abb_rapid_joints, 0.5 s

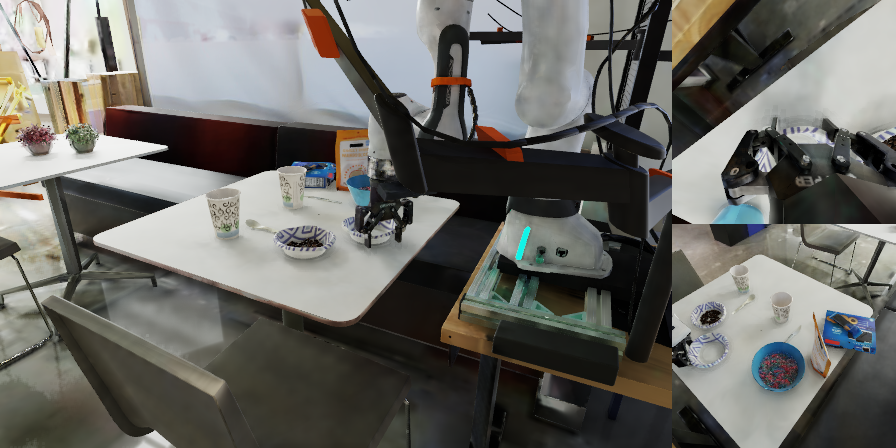R joints -9 11 13 -165 -35 176 75, 318 75 14, 0 0 -100, 60 80 0, 80. Camera -62 979 464, 46 -81 -38, -87 -49 0
MoveAbsJ [-8.8,10.9,12.5,-165.0,-35.0,176.2,74.8], vmax, fine, tool0;
g_MoveTo 80.1;

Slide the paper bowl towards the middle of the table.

MoveAbsJ [-24.6,15.1,21.5,-155.5,-30.6,169.4,45.7], vmax, fine, tool0;
g_MoveTo 79.9;
